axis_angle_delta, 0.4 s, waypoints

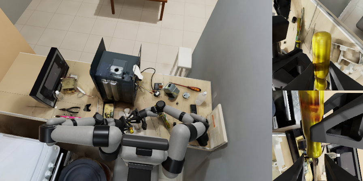R 221 97 135, -43 87 -25, 15 34 93, 29. L 175 83 149, 9 -74 -67, -48 56 -68, 20. Camera -123 33 1242, 46 3 -89, 9 -100 2

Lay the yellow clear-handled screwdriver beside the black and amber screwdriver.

right position: 6.8 -13.1 2.0; rotation: -0.68 0.18 -0.71 13.9; gripper: 3.0
left position: 1.7 11.5 -2.1; rotation: 0.89 0.03 -0.45 21.9; gripper: 0.0
